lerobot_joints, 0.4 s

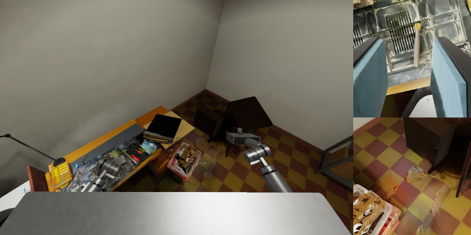R joints 111 -90 72 80 -10 -52 -157, 547 -389 291, 77 1 -64, 0 -100 -3, 82. L joints -84 -99 109 -91 27 74 -52, 384 391 136, 31 18 -93, 51 -86 0, 24. Torso joints 208. Base. Camera 72 0 951, 69 -1 -73, 0 -100 1
{"right_j1.pos": 110.9, "right_j2.pos": -90.5, "right_j3.pos": 72.3, "right_j4.pos": 79.9, "right_j5.pos": -10.4, "right_j6.pos": -52.0, "right_j7.pos": -156.9, "right_grip.pos": 100, "left_j1.pos": -83.5, "left_j2.pos": -98.7, "left_j3.pos": 109.1, "left_j4.pos": -90.5, "left_j5.pos": 26.7, "left_j6.pos": 73.9, "left_j7.pos": -52.1, "left_grip.pos": 29, "t1.pos": 208.0, "forward.pos": 0.0, "left.pos": 0.0, "turn_left.pos": 0.0}

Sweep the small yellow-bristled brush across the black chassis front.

{"right_j1.pos": 110.9, "right_j2.pos": -90.5, "right_j3.pos": 72.3, "right_j4.pos": 79.9, "right_j5.pos": -10.4, "right_j6.pos": -52.0, "right_j7.pos": -156.9, "right_grip.pos": 100, "left_j1.pos": -83.5, "left_j2.pos": -98.0, "left_j3.pos": 110.6, "left_j4.pos": -90.5, "left_j5.pos": 26.4, "left_j6.pos": 74.1, "left_j7.pos": -53.3, "left_grip.pos": 28, "t1.pos": 208.0, "forward.pos": -0.3, "left.pos": 0.0, "turn_left.pos": 0.0}
